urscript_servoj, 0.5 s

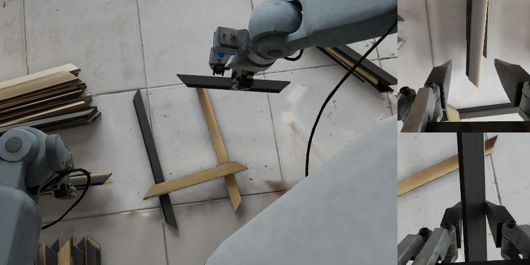R joints -7 33 -72 96 64 -42 1, 369 -240 115, 11 14 -98, 76 -65 0, 26. L joints 34 -53 26 -88 -138 -13 -77, 399 178 115, 0 -1 -100, 89 -46 1, 47. Camera 113 50 1188, 19 -14 -97, -60 -80 0
servoj([-0.1217, 0.5796, -1.2583, 1.6724, 1.1170, -0.7251, 0.0197]) # right
rq_move(189) # right
servoj([0.5851, -0.9313, 0.4620, -1.5275, -2.4050, -0.2308, -1.3431]) # left
rq_move(136) # left

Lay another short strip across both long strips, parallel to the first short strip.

servoj([0.0340, 0.9654, -1.4771, 1.4769, 1.0613, -0.6934, -0.0954]) # right
rq_move(255) # right
servoj([0.5141, -0.8971, 0.4667, -1.3391, -2.3764, -0.0531, -1.2668]) # left
rq_move(132) # left
